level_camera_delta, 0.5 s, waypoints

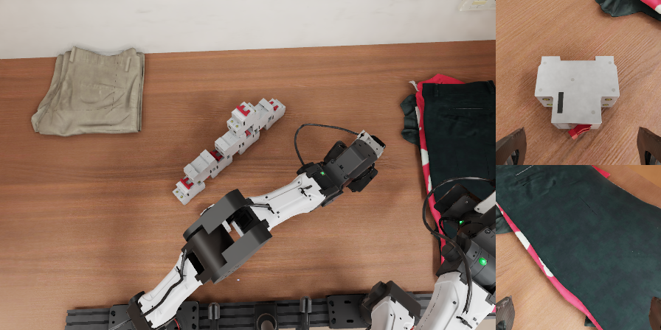R 452 704 181, 51 65 56, 74 -1 -67, 89. L 265 836 336, 53 66 54, 71 0 -71, 71. Camera 904, -1 93 36, 100 1 0

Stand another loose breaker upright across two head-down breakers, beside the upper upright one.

R500500500500500500499 L506530511499501500499
